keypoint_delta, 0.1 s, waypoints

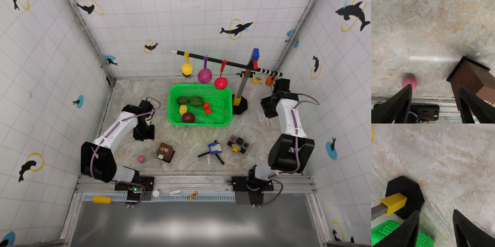R 397 778 521, 11 91 41, 28 36 -89, 37. L -231 834 388, 2 100 -3, 100 -1 5, 50. Camera 945, -3 87 50, 100 4 0

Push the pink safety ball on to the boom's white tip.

R500500500500502496497499504 L448515487531490490530501451
